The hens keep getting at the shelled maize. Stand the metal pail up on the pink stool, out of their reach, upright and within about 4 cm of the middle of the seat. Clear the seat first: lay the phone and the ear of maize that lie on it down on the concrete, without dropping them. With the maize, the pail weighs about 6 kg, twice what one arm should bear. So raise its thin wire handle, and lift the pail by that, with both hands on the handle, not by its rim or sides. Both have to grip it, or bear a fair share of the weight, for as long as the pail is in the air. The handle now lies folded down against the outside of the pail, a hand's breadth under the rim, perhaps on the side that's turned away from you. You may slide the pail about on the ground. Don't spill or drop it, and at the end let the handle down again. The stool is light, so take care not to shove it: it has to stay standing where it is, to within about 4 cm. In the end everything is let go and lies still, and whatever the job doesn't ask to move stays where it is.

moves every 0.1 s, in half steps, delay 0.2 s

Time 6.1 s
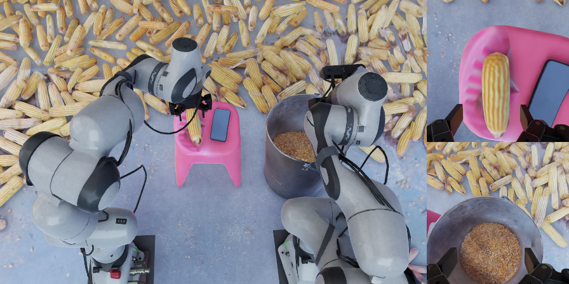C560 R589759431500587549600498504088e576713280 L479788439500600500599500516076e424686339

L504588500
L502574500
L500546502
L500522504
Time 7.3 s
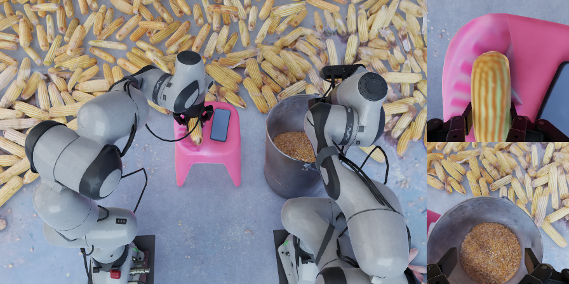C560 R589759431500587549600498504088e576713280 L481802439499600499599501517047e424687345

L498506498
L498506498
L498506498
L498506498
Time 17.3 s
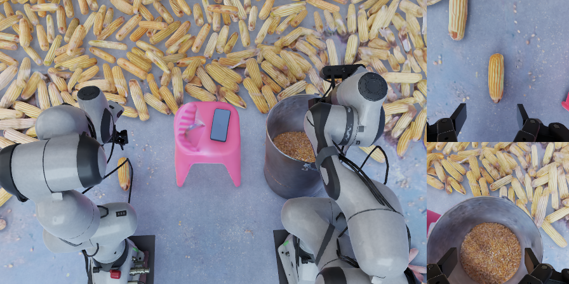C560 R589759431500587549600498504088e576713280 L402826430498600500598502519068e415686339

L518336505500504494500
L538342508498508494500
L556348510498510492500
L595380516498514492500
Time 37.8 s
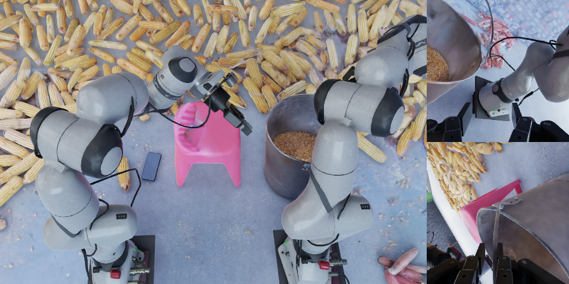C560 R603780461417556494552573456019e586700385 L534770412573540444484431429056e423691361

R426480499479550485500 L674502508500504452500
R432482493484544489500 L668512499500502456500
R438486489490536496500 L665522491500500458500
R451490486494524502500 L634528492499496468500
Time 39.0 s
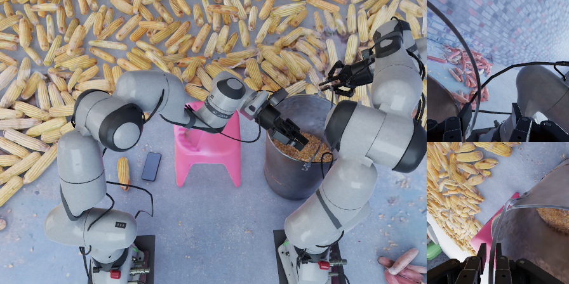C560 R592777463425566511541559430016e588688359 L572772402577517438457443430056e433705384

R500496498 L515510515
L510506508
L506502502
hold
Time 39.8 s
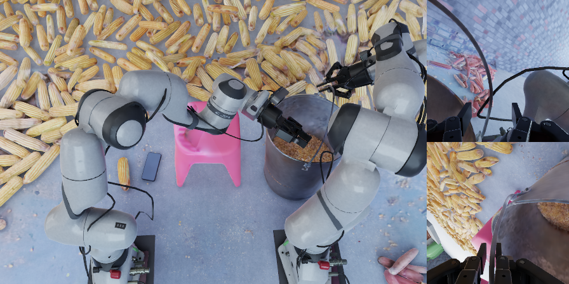C560 R591777462425565511540559430016e588688357 L575774405579515441458443429056e434707386

R504502502 L496500498
R504502502 L496500498
R504502502 L496500498
R504502502 L496500498
R504502502 L496500498
L496500496
R504502502 L496502496
L496502496
L496504496
L496502498
hold
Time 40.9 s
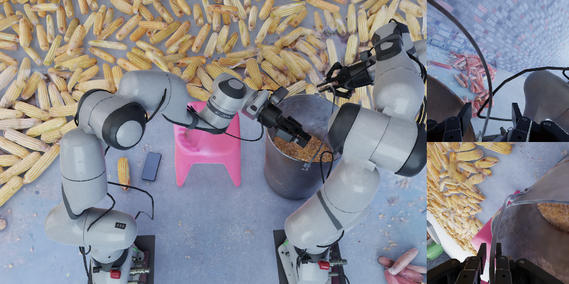C560 R591777462425565511540559430016e588688357 L575774405579515441458444429056e434707385

hold
hold
hold
R498496500
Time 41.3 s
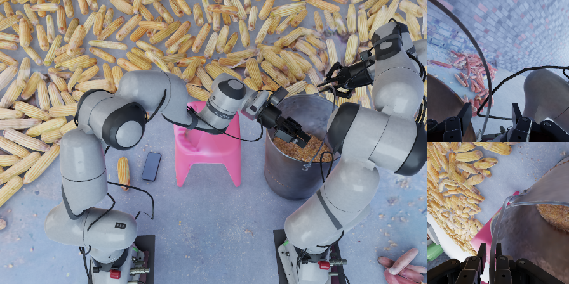C560 R591777462425566511541558430016e588688358 L574774405579515441458444429056e434707385

R498492504500506502500 L512498493498502500494
R496486506500510506500 L525498485498502498494
R494488506500514504484 L541498476498504498483
R490490506500516502484 L553498470498504496488
R484490505500518500487 L555500478498502496479
R478488507500520498492 L553500486496500496488
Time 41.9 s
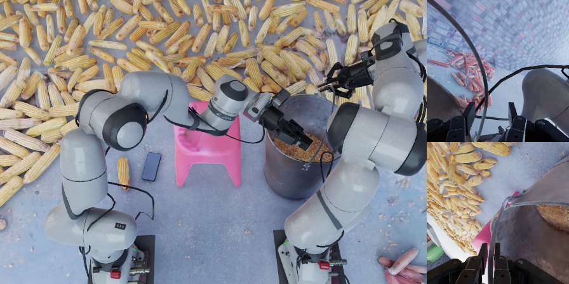C560 R592777463426566512539558428011e588688357 L576774402578516440457444429042e435707385

R474490507500516494492 L540502502496498496489
R468490509500512490492 L530498503494500496500
R466490506502508492492 L528496501494500496500
R466490506502506496492 L528496501494500496500
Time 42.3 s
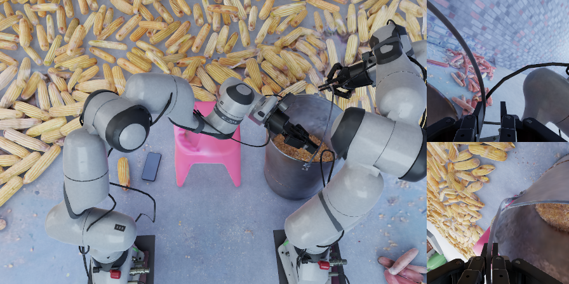C560 R592778463429568515537555425008e590688354 L580775399578516440457444429025e437707384

R468488507504506500492 L530496499494500496474
R468488507504506502492 L530494497494500496474
R468488505504506504492 L528494495494502496477
R470488505502506504492 L527488489494504494486
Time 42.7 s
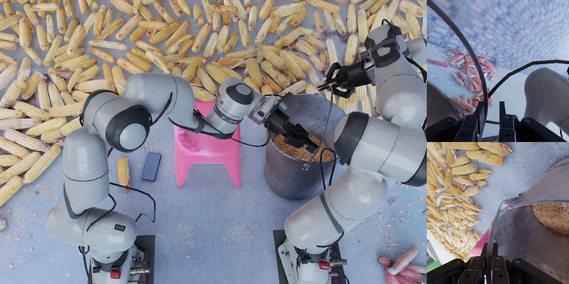C560 R591778463432571515539553425008e591687351 L580775400579517441458444428018e437707385

R472490505502506504492 L523484483494506494500
R472490507502506504492 L521482483496506494500e508512510
R472490507502506504492 L521482483496504494500
R472490507502506504492 L521482483496504494500
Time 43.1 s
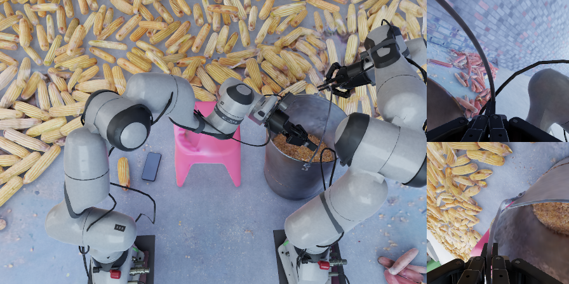C560 R591778463432571516539553425008e591687350 L580776401579517441459444428000e437708385

R472490507502506504492 L521482483496504494500
R472490507502506504492 L521482483496504494500
R472490507502506504492 L521482483496504494500
R472490507502506504492 L521482483496504494500
R470476509502506504492 L523468485496504494500
R467464513502506504492 L527454485496504494500
R465452514502506504492 L529442485496504494500
R465442516504504504492 L531430485496504494500
R465442516504504504492 L529434485496506494500
R465442518506504506492 L527444483496506496500
R500500500500500500492 L500500500500500500500
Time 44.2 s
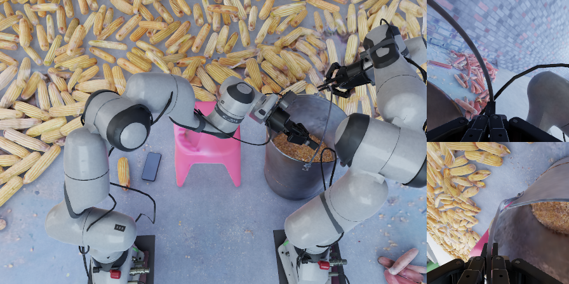C560 R591778463433573515539552424008e591687350 L581774402579516442459444428000e437708385

hold
hold
hold
L500502500500500500540
L500502500500500500540
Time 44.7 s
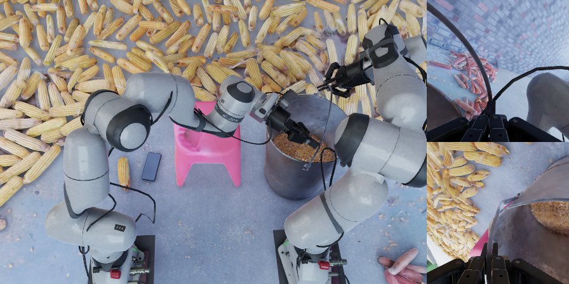C560 R591778463433573514540551424008e591687350 L581774402579516442459444428000e437708385

L500502500500500500540
L500502500500500500534
L498502502500500500525
L498502504500500500516
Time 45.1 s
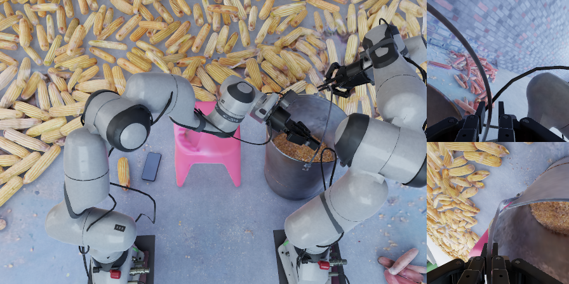C560 R591778463433573514540551424008e591687350 L581774401579516441458444428029e437708385

L498502506500500500507
L498502506
L498502504
L498500504
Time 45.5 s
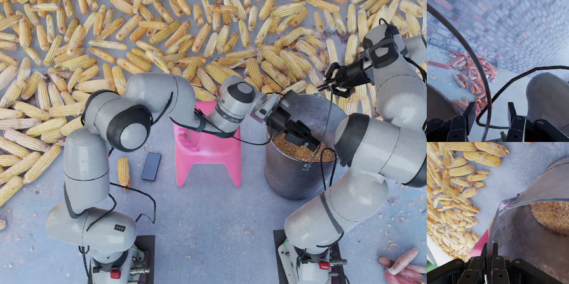C560 R591778463433573514540551424008e591687350 L581774401579516441458444428045e437708385

hold
hold
hold
hold
R494498502 L506500494
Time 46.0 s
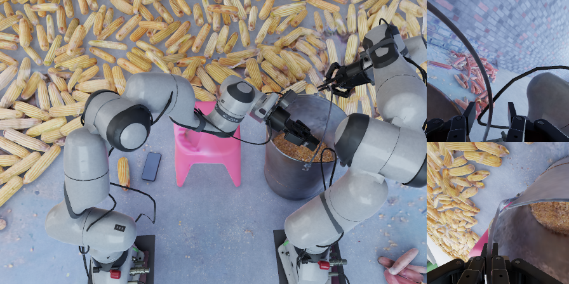C560 R591778463433573514539551424008e591687350 L581774402579516441459444428045e437708385

R488498503502502502492 L511502488498502498500
R482498505504502504492 L517502483498504496500
R476496507504504506492 L521504479496504494500
R472496507506504506492 L521502483498504494500
R468496509506504506492 L516500491
R472496507504504504492 L514496497
R474496505 L512494501
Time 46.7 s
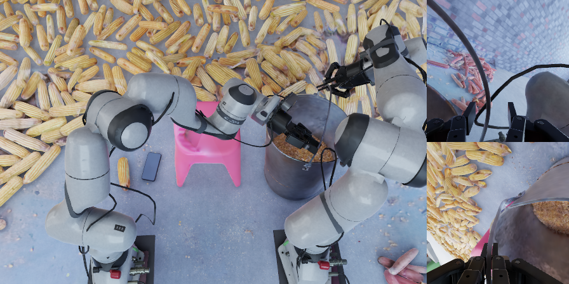C560 R590778463432571516538553424008e591687350 L582775399579515440457443430045e438709386

R474496505 L512494501
R474496505 L510494498
R474496505 L510496498
R474496505 L506498498
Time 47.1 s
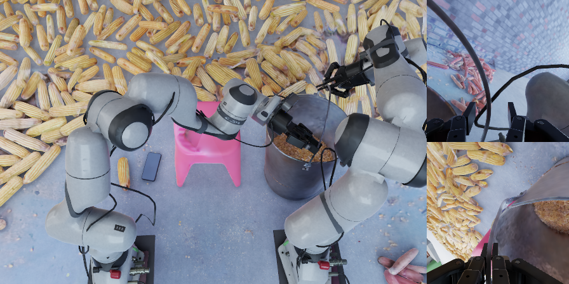C560 R590778463432571516538553424008e591687350 L583774399579514440457443430045e438710386

R474496505 L504500500
R474496505
R474496505
R474496505
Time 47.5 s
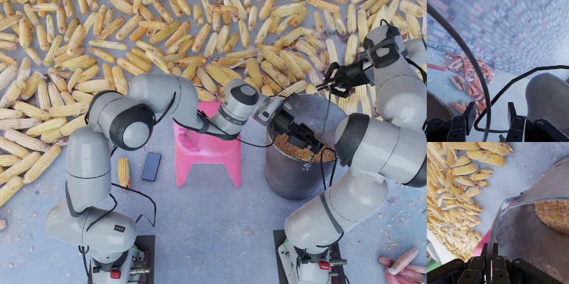C560 R590778463432571516538553424008e591687350 L584774399579514440456444430045e439710387

R474496505
R474496505
R486498501502500502492 L500500498500500504500
R500500500500500500492 L502502496500500508500
L508504494501500516490
L512508493503498524490
L512512495505498526489
L508512496505498524500
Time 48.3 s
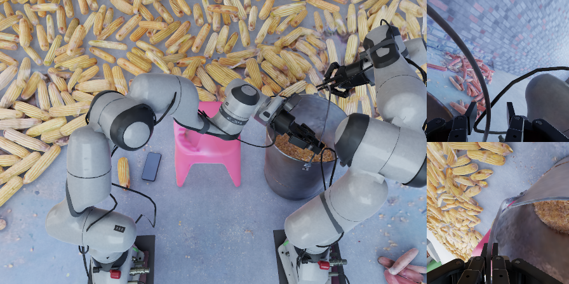C560 R590778463432571516538553424008e591687350 L585774398578515439457443430035e439710386

L500510500505498518500
L496510504505498514500
L492510506505498512468
L492510508503498512468
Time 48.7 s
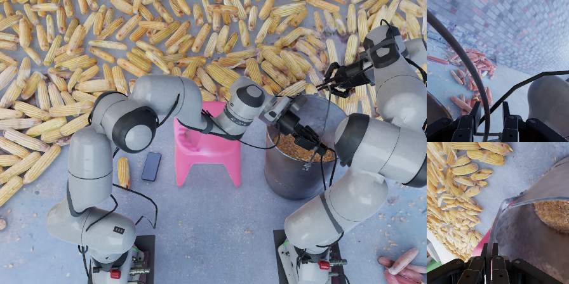C560 R590778463432571516538553424008e591687350 L587774397577519439460441430031e441710385

L492510506503498512472
L492508506503498512481
L492504500504500510490
L492502500502500508491
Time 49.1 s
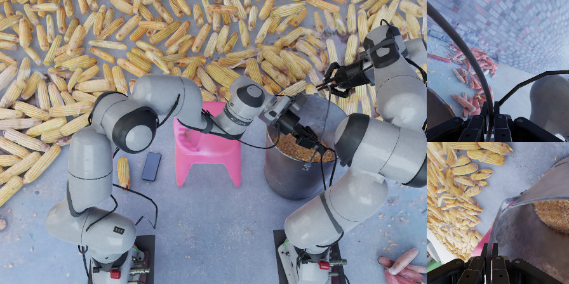C560 R590778463432571516537553424008e591687350 L587775398577521440461441429008e441710385

L492502500502500508491
L492502500500500506491
L492502500
L492500498
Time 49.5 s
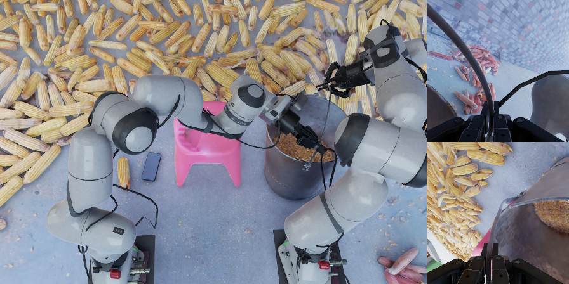C560 R590778463432571516537553424008e591687350 L587776398577524440463441428008e441709384

L492500498
L492500498
R492494504498500492492 L488492499496500492491
R486490505497500484492 L484482501495500484491
R482482509495500478492 L482470503493500478491
R477474511495500476492 L480460503493500474491
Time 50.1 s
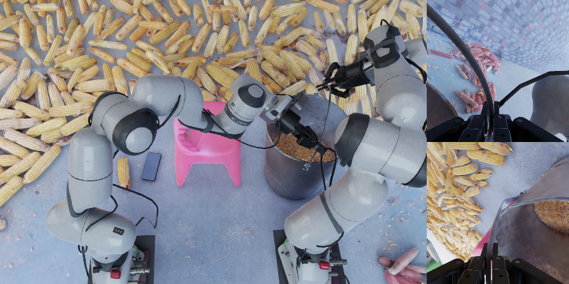C560 R590778463432572516538553424008e591687350 L587776398577525441463441428008e441709384

R479464513497502482492 L486452501493500478491
R483456513498502490492 L494444500493500482491
R487456511 L498446500493500484491
R489454512 L500446498493500484491
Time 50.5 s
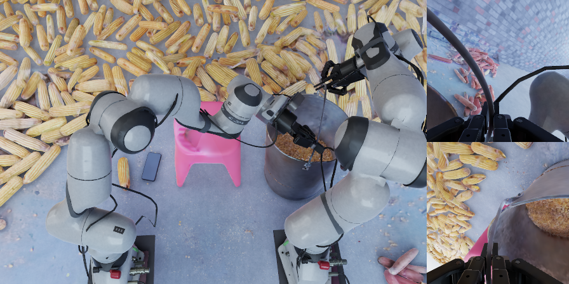C560 R588778464440579512545546423008e591687349 L585775399577521440460442429009e440709384

R489454512 L500446498495500484491
R489454512 L500446498495500484491
R489454512 L500446498495500484491
R489454512 L502446498495500484491
R491454512 L502446498493500484491
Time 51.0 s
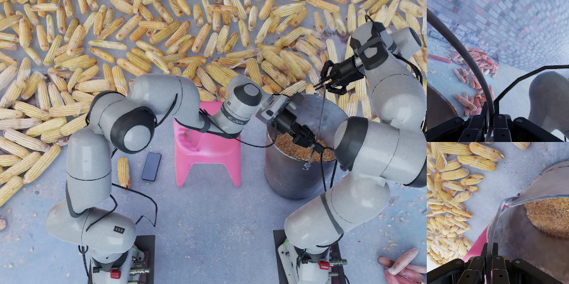C560 R588778464441580511545545423008e590687349 L585775399577521440460442429009e440709385

R493454512504504502492 L504446498493500486491
R495454512506504504492 L506446498495500488491
R498454510508504504492 L508448496494502490491
R498454510508504506492 L510450494494502492491
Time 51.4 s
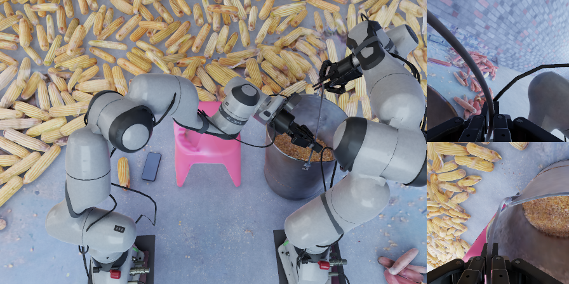C560 R587778464442581510546542422008e590687349 L584775399579518441459443429009e439709385

R500454508508502506492 L512450495494502492491
R500454508508502506492 L514450495496502492491
R500454508508502506492 L514450495496502492491
R500454508508502506492 L514450495496502492491
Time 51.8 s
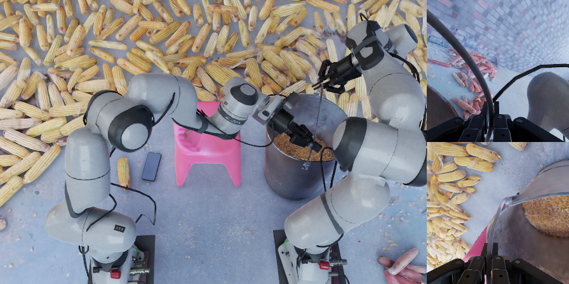C560 R587778464443581510546542422008e590687349 L583774400579517441459443429008e438709385

R500454508508502506492 L514450495496502492491
R500454508508502506492 L514450495496502492491
R500454508508502506492 L514450495496502492491
R500454508508502506492 L514450495496502492491
R500454508508502506492 L514450495496502492491
R500454508508502506492 L514450495496502494491
R500454508508502506492 L514450495496502494491
R500454508508502506492 L514450495496502494491
R500454508508502506492 L514450495496502494491
R500450508508502506492 L514446495496502492491
R500446504508502506492 L516442495496502492491
R500442500508502506492 L516438497496502492491
R500438496508502506492 L518434499496502494491
R500434496510502506492 L518430501496502494491
R500430496510502506492 L518426503496502494491
R498426498510502508492 L520422503496502494491
R498424498510502508492 L520418505494502494491
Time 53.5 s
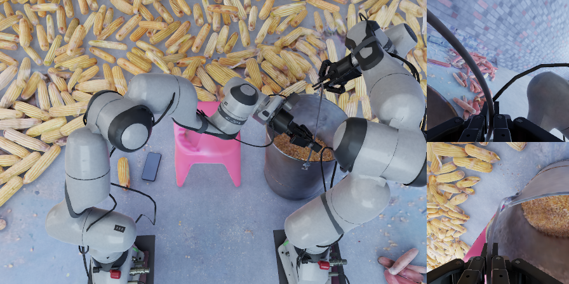C560 R588778464444582510546541421008e590687349 L583774399579517441459443429008e438709385

R496422498510502508492 L520416505494502494491
R496420500510502508492 L520412507494502494491
R494414502510500510492 L522408509494500494491
R494410502510500510492 L524404511494500494491
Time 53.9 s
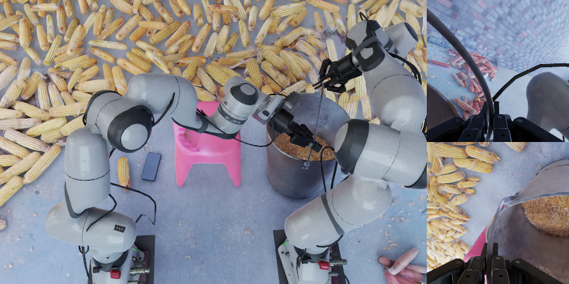C560 R588776464444582510546541421008e591687347 L583773399578518441458444428008e438708385

R494404504508500510492 L523398513494500494491
R494398502508500510492 L525390513492500494491
R494390500508500510492 L525382513492502494491
R496386498508500510492 L525374513492502494491
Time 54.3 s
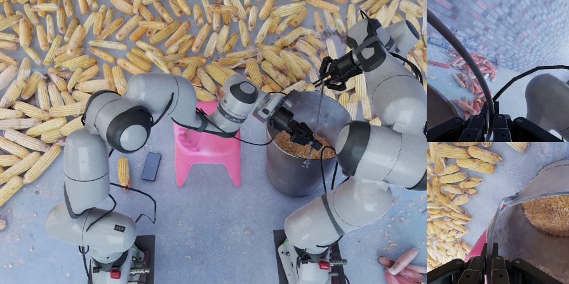C560 R587774465444582511545542421008e591687346 L583771400579518441459444428008e438707384

R496376494508500510492 L525366513492504494491
R496370494506502510492 L525360513492504494491
R498360492506502510492 L523350513492504494491
R498354492506502510492 L523344515492504496491
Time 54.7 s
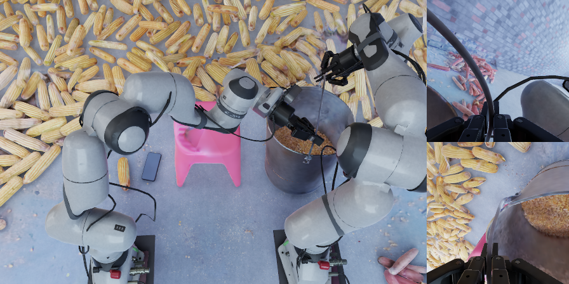C560 R587768466444582512545542421008e591687345 L583765401579517441458444428008e437706382

R498344494508504510492 L521334517494506496491
R498368494508502508492 L521356519494504496491
R496362494508502508492 L519350521494504496491
R496352494506504508492 L519338523492504494491
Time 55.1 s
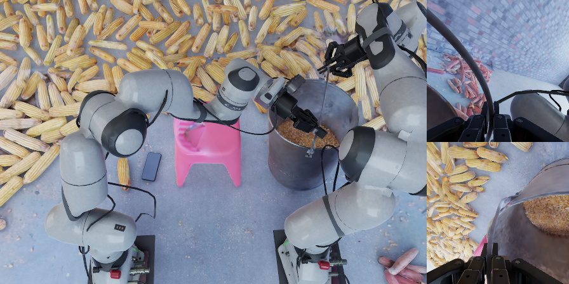C560 R588756466444582513543542420008e592687343 L583754401577517438456444430008e436703380

R496372494506502508492 L521358523492502494491
R496358496506504508492 L521342529492502494491
R496344496506504508492 L519326531492502496491
R496364498508504506492 L521346533492502496491
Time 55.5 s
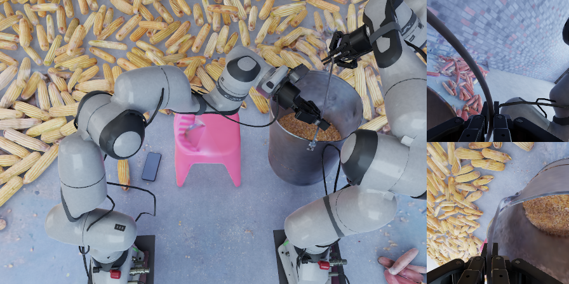C560 R589744466444581514541542419008e593687341 L582742401574517436453444431008e435702378

R496348500508504506492 L520330535492500494491
R494378500508502506492 L524358535492498494491
R496364502506504506492 L524342537492498494491
R494388504506502506492 L526366539492496494491
